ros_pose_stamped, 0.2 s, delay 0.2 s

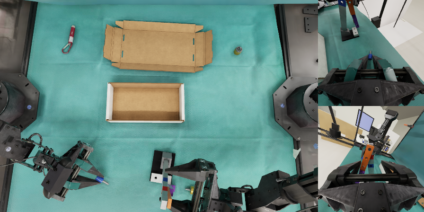R -218 -23 137, 17 99 -1, 90 -15 41, 74. L -213 170 37, -39 -74 -55, -88 47 0, 13. Camera -130 9 684, 20 -2 -98, 1 -100 2
right_pose: {position: {x: -0.2184, y: -0.0230, z: 0.1367}, orientation: {x: -0.435, y: -0.563, z: -0.620, w: 0.331}}
right_gripper: {position: 0.0740}
left_pose: {position: {x: -0.2130, y: 0.1697, z: 0.0368}, orientation: {x: 0.452, y: -0.754, z: 0.246, w: 0.408}}
left_gripper: {position: 0.0130}

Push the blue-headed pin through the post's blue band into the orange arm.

right_pose: {position: {x: -0.2186, y: -0.0230, z: 0.1363}, orientation: {x: -0.435, y: -0.563, z: -0.620, w: 0.331}}
right_gripper: {position: 0.0747}
left_pose: {position: {x: -0.2022, y: 0.0940, z: 0.1088}, orientation: {x: 0.513, y: -0.667, z: 0.332, w: 0.427}}
left_gripper: {position: 0.0000}
